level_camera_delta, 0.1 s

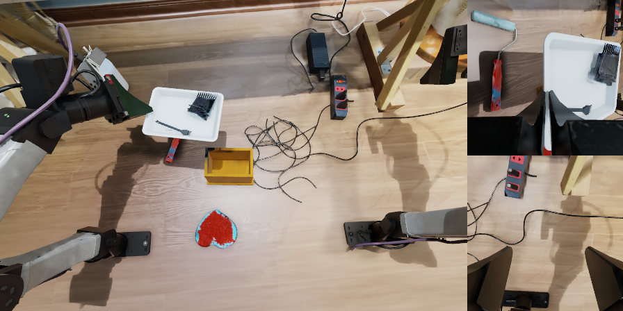R 466 402 316, -4 83 56, 99 -4 13, 86. L -233 482 285, 55 58 60, 77 -63 -10, 4. Camera 708, -1 95 31, 100 2 0

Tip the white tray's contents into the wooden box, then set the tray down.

R500500500500500500501 L532533509501515501496
